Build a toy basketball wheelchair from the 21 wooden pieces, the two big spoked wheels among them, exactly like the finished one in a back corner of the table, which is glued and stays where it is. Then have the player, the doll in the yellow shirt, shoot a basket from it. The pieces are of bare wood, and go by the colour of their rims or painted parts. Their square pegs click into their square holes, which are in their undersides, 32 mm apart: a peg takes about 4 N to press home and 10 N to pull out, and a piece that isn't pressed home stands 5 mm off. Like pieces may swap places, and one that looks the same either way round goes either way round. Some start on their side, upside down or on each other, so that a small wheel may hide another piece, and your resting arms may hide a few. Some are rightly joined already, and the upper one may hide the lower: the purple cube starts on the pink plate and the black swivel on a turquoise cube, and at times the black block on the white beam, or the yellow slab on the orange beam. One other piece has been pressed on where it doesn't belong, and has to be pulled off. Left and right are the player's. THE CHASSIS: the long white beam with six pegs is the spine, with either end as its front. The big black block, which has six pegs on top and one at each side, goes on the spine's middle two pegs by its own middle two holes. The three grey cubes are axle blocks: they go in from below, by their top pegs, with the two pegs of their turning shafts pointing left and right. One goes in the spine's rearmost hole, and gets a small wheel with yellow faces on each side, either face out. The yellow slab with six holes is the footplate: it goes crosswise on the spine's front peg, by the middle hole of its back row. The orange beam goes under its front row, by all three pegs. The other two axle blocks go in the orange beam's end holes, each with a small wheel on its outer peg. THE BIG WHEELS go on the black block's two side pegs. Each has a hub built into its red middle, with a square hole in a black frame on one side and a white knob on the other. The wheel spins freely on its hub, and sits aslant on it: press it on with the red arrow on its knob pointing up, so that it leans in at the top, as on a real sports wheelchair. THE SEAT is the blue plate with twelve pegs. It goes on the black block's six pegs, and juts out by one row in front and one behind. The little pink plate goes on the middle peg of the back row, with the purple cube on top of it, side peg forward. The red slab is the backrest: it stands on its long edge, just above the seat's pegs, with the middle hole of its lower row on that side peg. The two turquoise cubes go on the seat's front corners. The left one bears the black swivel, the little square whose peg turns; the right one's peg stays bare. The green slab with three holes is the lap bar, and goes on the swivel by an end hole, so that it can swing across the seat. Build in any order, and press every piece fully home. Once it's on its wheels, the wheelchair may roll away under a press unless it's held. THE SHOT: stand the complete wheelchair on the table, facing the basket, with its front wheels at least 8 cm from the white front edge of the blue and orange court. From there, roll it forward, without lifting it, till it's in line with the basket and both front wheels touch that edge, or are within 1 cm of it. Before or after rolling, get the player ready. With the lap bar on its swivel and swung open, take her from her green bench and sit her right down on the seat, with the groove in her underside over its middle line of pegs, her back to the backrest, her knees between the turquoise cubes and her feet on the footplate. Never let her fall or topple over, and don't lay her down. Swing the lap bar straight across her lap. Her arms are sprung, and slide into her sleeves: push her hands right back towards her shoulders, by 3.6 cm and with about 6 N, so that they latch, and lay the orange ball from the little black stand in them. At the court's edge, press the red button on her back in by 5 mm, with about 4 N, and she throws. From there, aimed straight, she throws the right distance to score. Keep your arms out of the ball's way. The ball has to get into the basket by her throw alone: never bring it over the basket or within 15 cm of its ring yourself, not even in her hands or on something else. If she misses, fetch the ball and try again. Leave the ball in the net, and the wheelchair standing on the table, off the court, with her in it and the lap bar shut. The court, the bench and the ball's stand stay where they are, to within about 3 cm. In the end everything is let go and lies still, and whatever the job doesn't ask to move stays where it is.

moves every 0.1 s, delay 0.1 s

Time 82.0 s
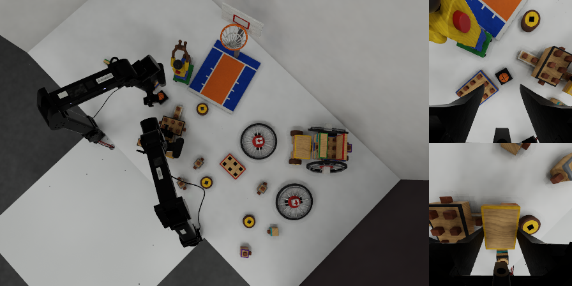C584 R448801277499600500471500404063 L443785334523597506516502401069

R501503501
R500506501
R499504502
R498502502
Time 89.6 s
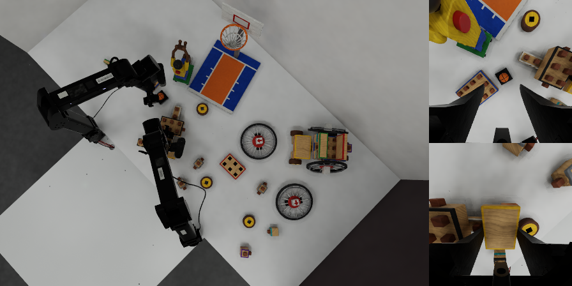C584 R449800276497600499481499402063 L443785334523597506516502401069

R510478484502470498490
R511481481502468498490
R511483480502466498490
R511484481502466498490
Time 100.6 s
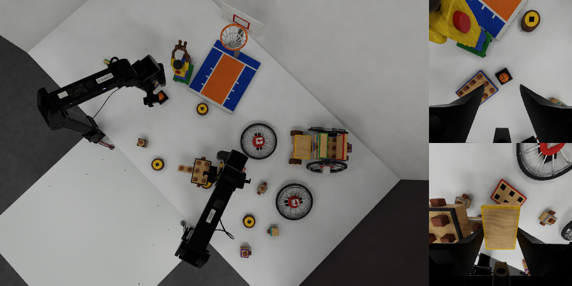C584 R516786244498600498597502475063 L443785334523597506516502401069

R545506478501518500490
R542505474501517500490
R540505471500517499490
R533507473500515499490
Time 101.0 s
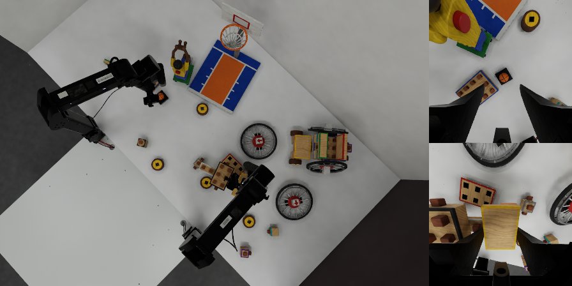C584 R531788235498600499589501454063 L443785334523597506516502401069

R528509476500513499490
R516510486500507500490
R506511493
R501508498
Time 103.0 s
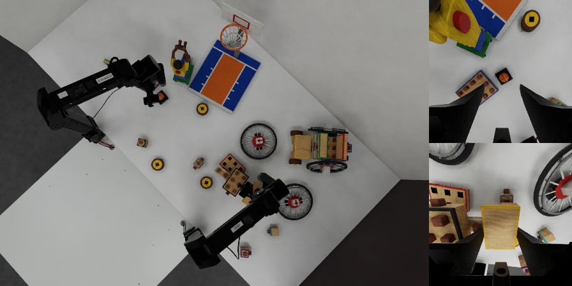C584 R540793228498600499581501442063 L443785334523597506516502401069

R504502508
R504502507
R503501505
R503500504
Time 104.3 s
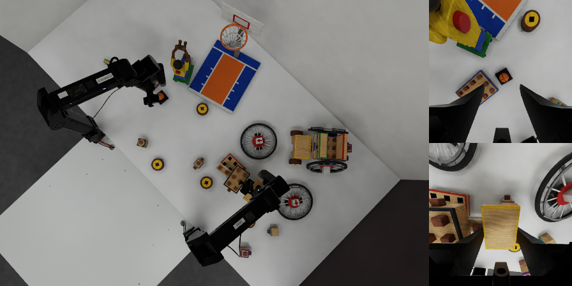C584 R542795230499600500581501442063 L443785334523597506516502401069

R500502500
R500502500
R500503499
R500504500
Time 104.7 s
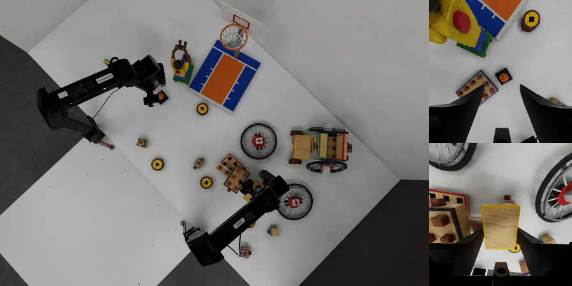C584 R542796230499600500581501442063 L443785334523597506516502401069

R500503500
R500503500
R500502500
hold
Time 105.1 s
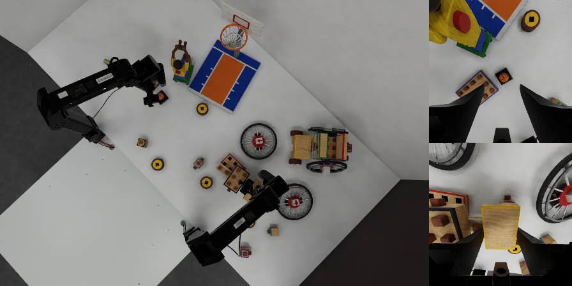C584 R542797230499600500581501442063 L443785334523597506516502401069

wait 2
R499504499500499501490
R498507498500499502490
R497508497
R496510497499499503490
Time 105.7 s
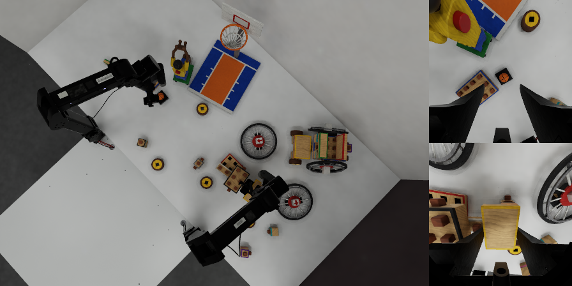C584 R542798230499600500581501442063 L443785334523597506516502401069

R495511496498499504490
R494512495497500504490
R493515495497499505490
R492517494497499506490
R492516494497500505490
R492516495497499505490
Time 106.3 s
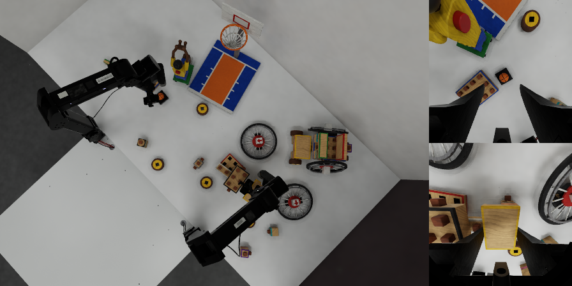C584 R542798230499600501582501442063 L443785334523597506516502401069

R494511496498499504490
R497506498499500503490
R499502499500500502490
R501498500501499500490
hold
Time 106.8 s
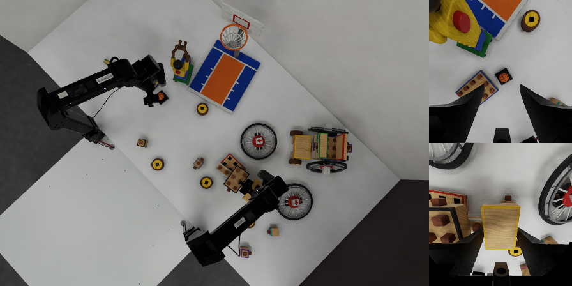C584 R542798230499600501582501442063 L443785334523597506516502401069

hold
hold
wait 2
R500498500
R500496500
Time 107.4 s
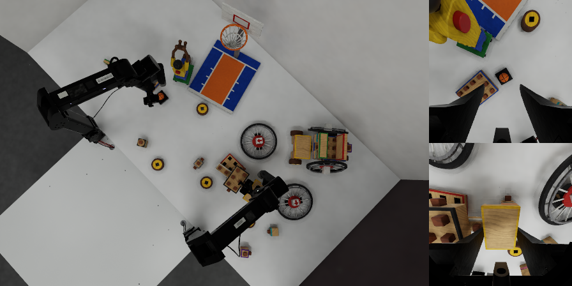C584 R542798230498600501582502443063 L443785334523597506516502401069

R500497500
R500497500
R500497501
R500497501
R501497501
R500498500
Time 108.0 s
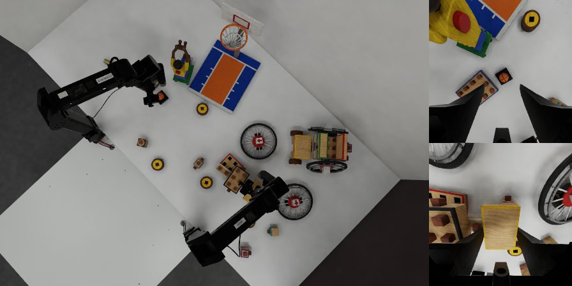C584 R542798230498600501582502443063 L443785334523597506516502401069

R500499500
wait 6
R498503499499500501490
R497507498498500502490
R496511497498500503490
R495513496497501503490
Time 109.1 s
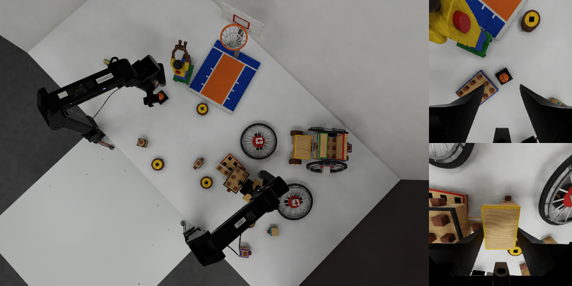C584 R541798230498600500582502443063 L443785334523597506516502401069

R495512496498501503490
R495514495497501504490
R493517495497501505490
R493518494497501505490
R493518494496501503490
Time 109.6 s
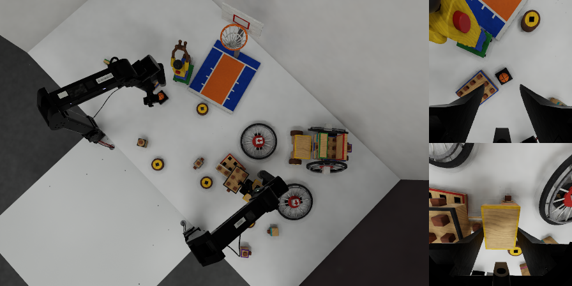C584 R541798230498600500582502443063 L443785334523597506516502401069

R493517495495500502490
R493516494494501505490
R494515494494501508490
R494515494496501509490
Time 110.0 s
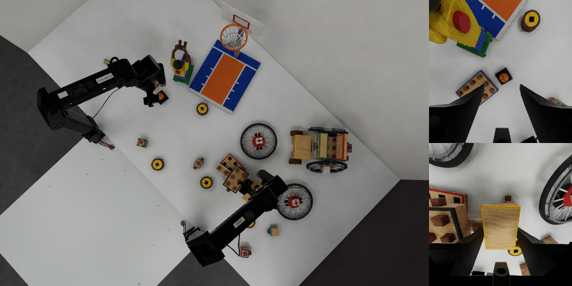C584 R541798230498600498582501443063 L443785334523597506516502401069

R493516494499500508490
R493516495501500506490
R493517495502500504490
R493518495500500502490
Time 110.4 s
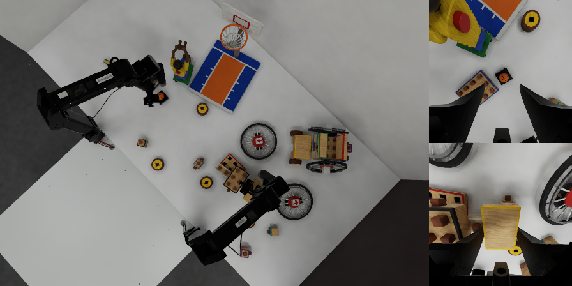C584 R541798230497600501582503443063 L443785334523597506516502401069

R492518495498500501490
R493518495495500502490
R493517494492501504490
R493516493493500506490
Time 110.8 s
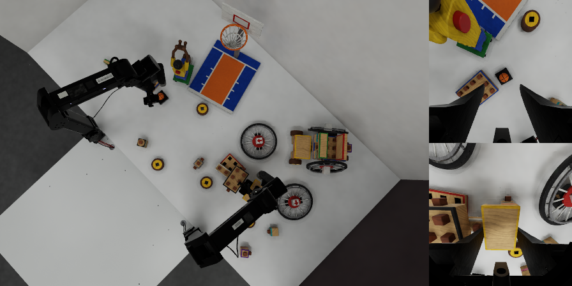C584 R541799231500600501582500443063 L443785334523597506516502401069

R494516493496500507490
R494516493497501507490
R493516494497501506490
R493516494497500505490
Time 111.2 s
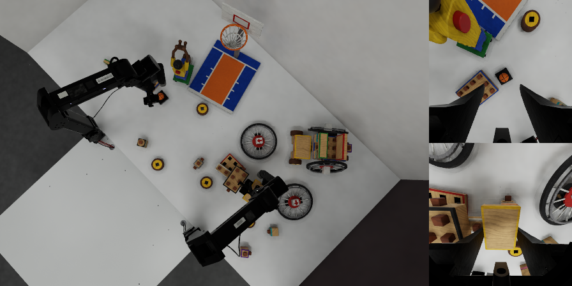C584 R541799230498600501582502443063 L443785334523597506516502401069

R493516494497500505490
R493516494496500505490
R493516494496501505490
R493516494497501505490
R493516494497501505490
R496511496498500503490
R498507498499500502490
R500502499500501501490
R502499500500501500490
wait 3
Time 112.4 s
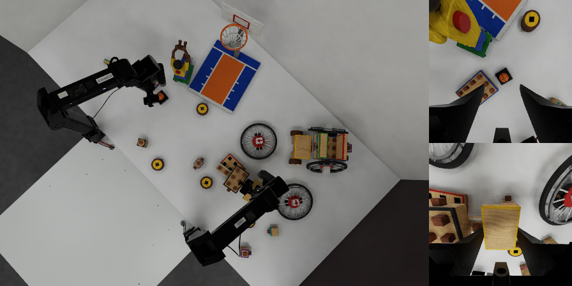C584 R542798230498600501582502443063 L443785334523597506516502401069

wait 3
R500497500
R500493500
R500486505500499499490
R500481509500497499490
R497481523499493499490
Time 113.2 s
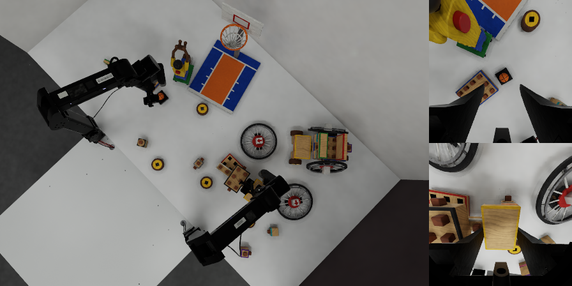C584 R542794232499600501583502444063 L443785334523597506516502401069

R495484534498490499490
R490487543497487498490
R488488545497487497490
R484490545497487497490
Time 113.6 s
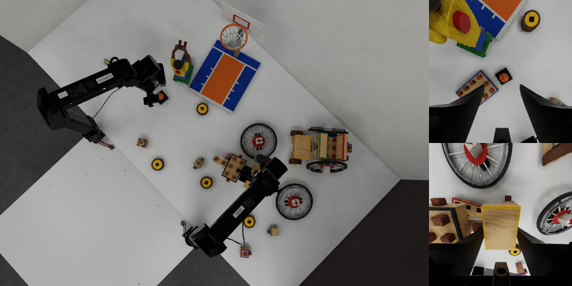C584 R540788246501600499590499456063 L443785334523597506516502401069

R482491543498488497490
R478494541498488497490
R476497540498488497490
R473502540498488497490
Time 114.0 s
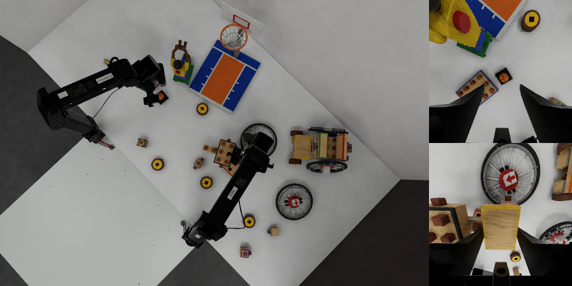C584 R531785267505600498597494476063 L443785334523597506516502401069

R471506538498489496490
R469508536499489496490
R468509535500489496490
R466509534500489496490
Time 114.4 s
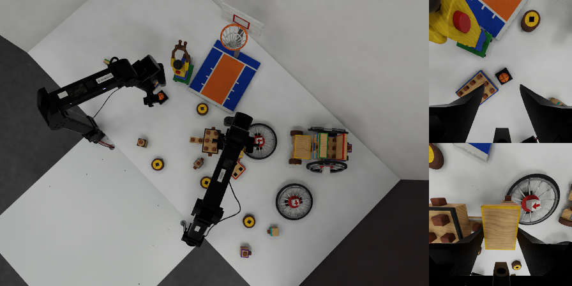C584 R520788280509600498599491490063 L443785334523597506516502401069

R464509534501489496490
R466509528501491496490
R470510524501492496490
R483512515501496497490
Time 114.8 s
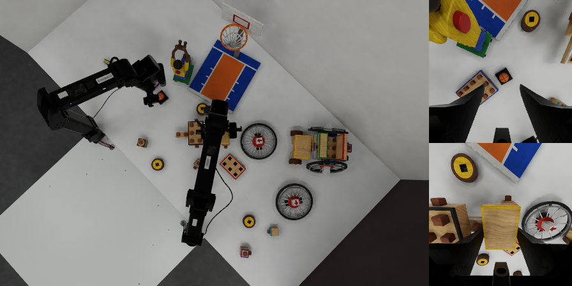C584 R504792292512599500599488506063 L443785334523597506516502401069

R493514509501498497490
R500514504
R502513502
R501509502
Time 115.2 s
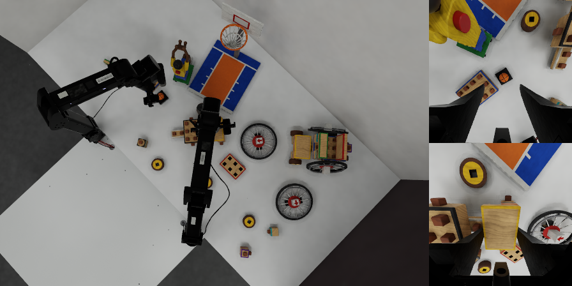C584 R502797294513599501599487508063 L443785334523597506516502401069

R501504502
R501502501
hold
hold
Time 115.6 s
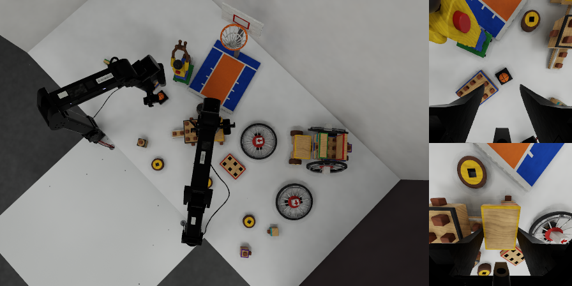C584 R502798295513599501599487508063 L443785334523597506516502401069

hold
R501500501500500499514
R501500500500500499505
hold
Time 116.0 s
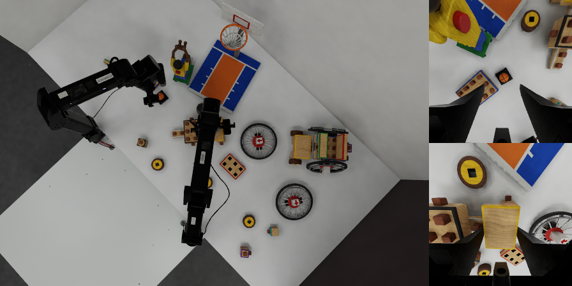C584 R502798295514599501599486508070 L443785334523597506516502401069

hold
hold
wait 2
R499493500 L509496494501510500500
R498486500 L517493489502520500500
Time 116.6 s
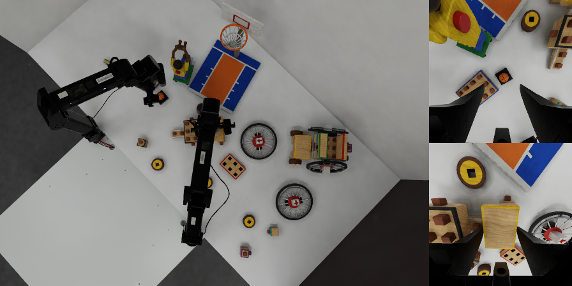C584 R502798295514599502599486508068 L444785334523597505514502401069

R502478497499502500500 L529489477503536500500
R507475494498503501500 L536487469504547501500
R531483487498509501500 L538490461504554500500
R552494481498514500500 L534494459504554500500
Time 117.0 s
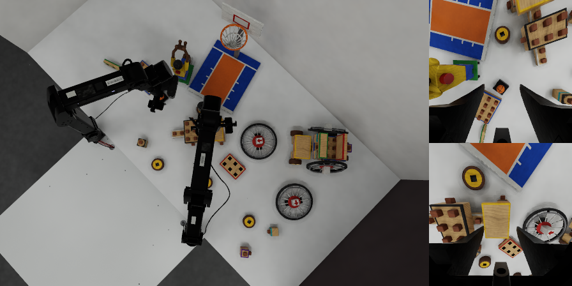C584 R505789294514599502599485505068 L456780325525597499467508406069

R565501474498518500500 L532503455504555499500
R566502472499519500500 L531511453503555498500
R562502469499518500500 L528517452503553497500
R559501466499518500500 L525519451503551496500
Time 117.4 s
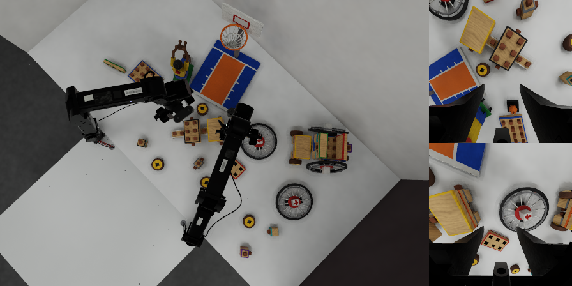C584 R529789284515599497597485481068 L469782308522597488415513449069

R540501474499512501500 L519518463502537497500
R523500484500507501500 L512517475500524498500
R507501495 L505510489499511499500
R502501499 L502504494499505500500
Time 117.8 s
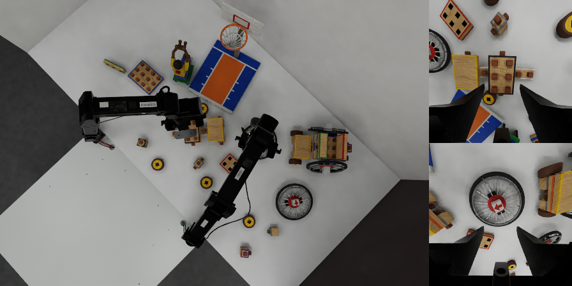C584 R544789275515599494593484466068 L476789296519597482402517490069

L499502497
L498502497
L498502498
L498502498
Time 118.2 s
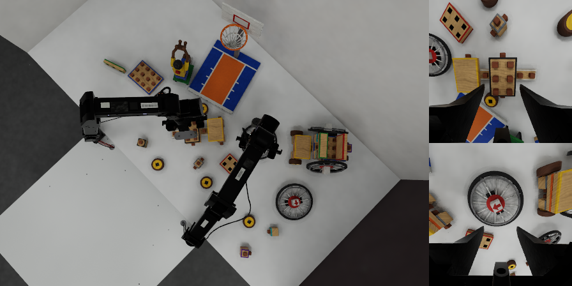C584 R544789275515599494593484466068 L476789296519597482402518492069

L498502498
L499501498
hold
hold
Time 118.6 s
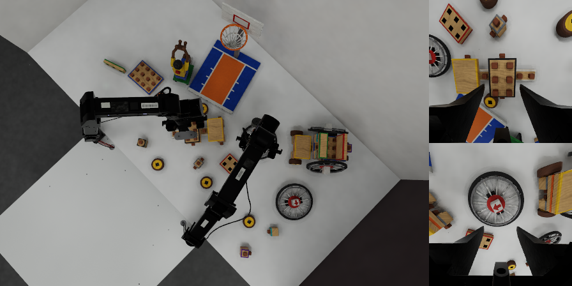C584 R544789275514599494593485466068 L476789296518596481402517493069

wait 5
L502509499
L503518498
L504520498
L505517498
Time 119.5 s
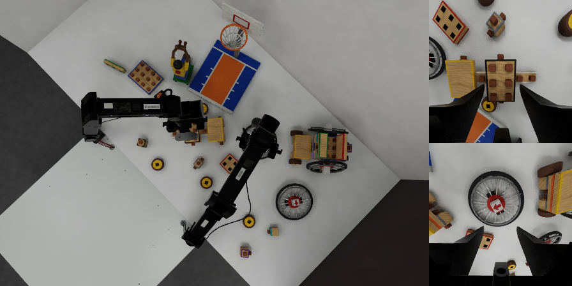C584 R544789275514599494593485466068 L476795295517597481402516493069

L505515498
L505516497
L504513498
L503510499
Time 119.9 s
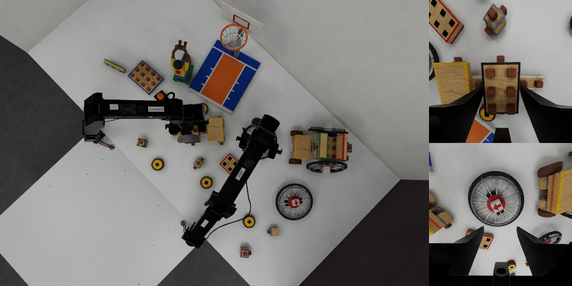C584 R544789275514599494593485466068 L477800294517597481402516493069

L502505500
L501503500
hold
hold
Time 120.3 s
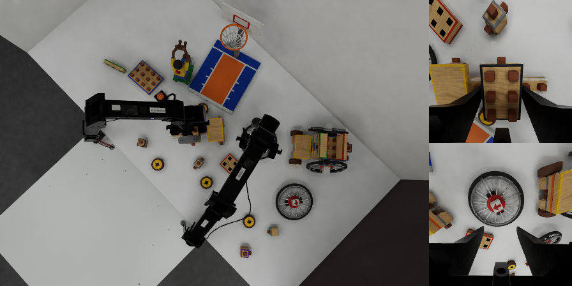C584 R544789275514599494593485466068 L478801293518596481402517493069

hold
hold
hold
hold
hold
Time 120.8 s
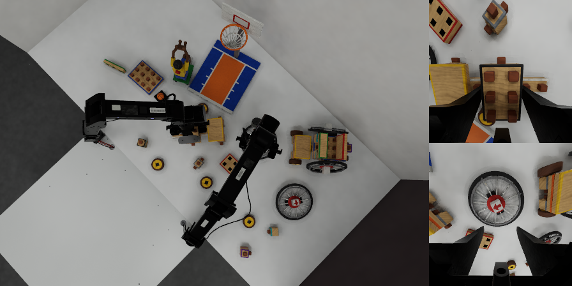C584 R544789275514599494593485466068 L478802293518596481402517493069

L500500501500499500460
L500500501500499500460
L500500501500500500460
L500500501500500500460
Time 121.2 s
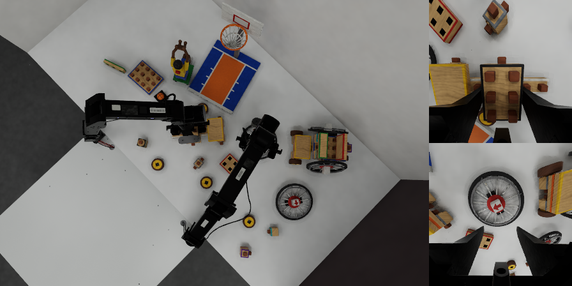C584 R544789275514599494593485466068 L478802293518596481402517492063

L500500501500500500460
L500496501
L500493500
L500486499500497500490
L500479498500494500490
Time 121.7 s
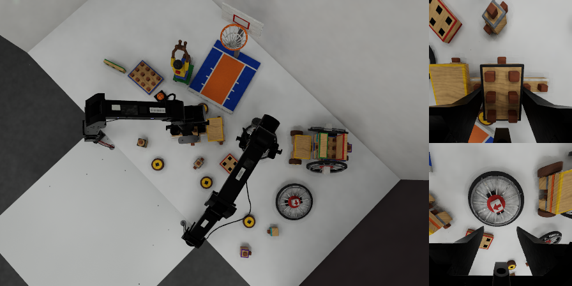C584 R544789275514599494593485466068 L477801293517597481402515492063

L501478493499486502490
L500480489499478503490
L498485487499472505490
L497486487499469505490
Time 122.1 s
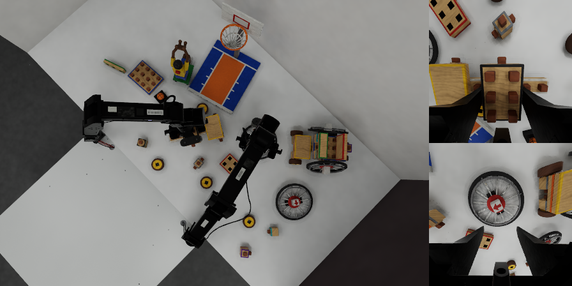C584 R544789275514599494593485466068 L476796290514598485406508468063

L498486488500467504490
L498486488500467504490
L498486489500467503490
L497485489501467502490
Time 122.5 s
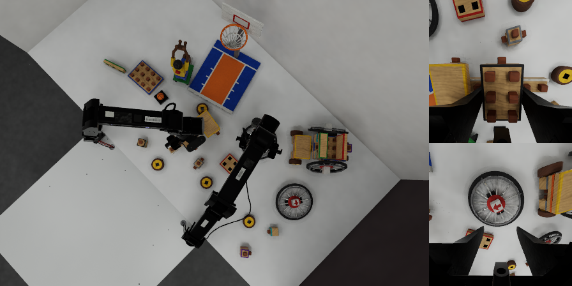C584 R544789275514599494593485466068 L474793285511599490423502437063

L497485489501466501490
L497485490502466501490
L497487491502466500490
L497489492502466499490
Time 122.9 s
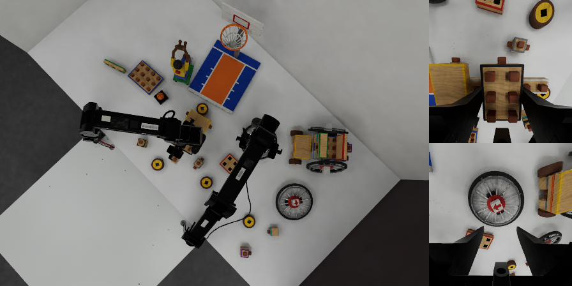C584 R544789275514599494593485466068 L472790280509599495455500411063

L497492492502466498490
L497495492503466498490
L496497493503466498490
L496497493503466497490
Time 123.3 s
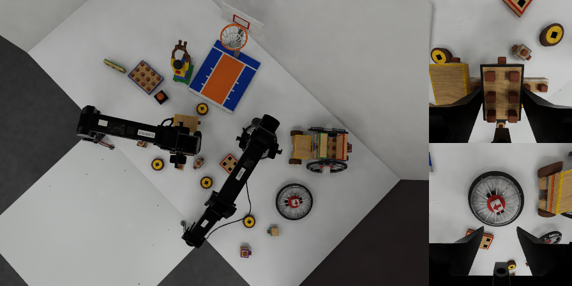C584 R544789275514599494593485466068 L469789275508600501500501400063

L496497495504466496490
L497497495504466495490
L497497495504466494490
L497496495504466493490
